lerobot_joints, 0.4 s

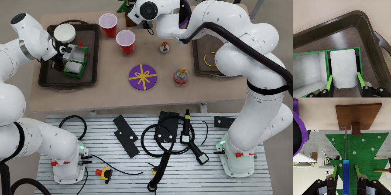R joints 25 24 10 -95 -71 153 -94, 703 10 169, 79 6 -61, -8 100 0, 40. L joints -22 -14 28 -148 -11 128 120, 406 399 52, -7 -23 -97, -96 28 0, 51. Camera -223 25 1105, 38 -1 -93, -6 -100 -1
{"right_j1.pos": 25.0, "right_j2.pos": 24.2, "right_j3.pos": 10.0, "right_j4.pos": -94.7, "right_j5.pos": -70.6, "right_j6.pos": 153.1, "right_j7.pos": -94.5, "right_grip.pos": 46, "left_j1.pos": -22.5, "left_j2.pos": -14.0, "left_j3.pos": 27.5, "left_j4.pos": -147.8, "left_j5.pos": -11.1, "left_j6.pos": 128.2, "left_j7.pos": 119.6, "left_grip.pos": 58}

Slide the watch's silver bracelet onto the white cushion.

{"right_j1.pos": 25.6, "right_j2.pos": 13.7, "right_j3.pos": 10.6, "right_j4.pos": -105.9, "right_j5.pos": -67.1, "right_j6.pos": 149.7, "right_j7.pos": -83.7, "right_grip.pos": 46, "left_j1.pos": -22.5, "left_j2.pos": -14.0, "left_j3.pos": 27.5, "left_j4.pos": -147.8, "left_j5.pos": -11.1, "left_j6.pos": 128.2, "left_j7.pos": 119.6, "left_grip.pos": 12}
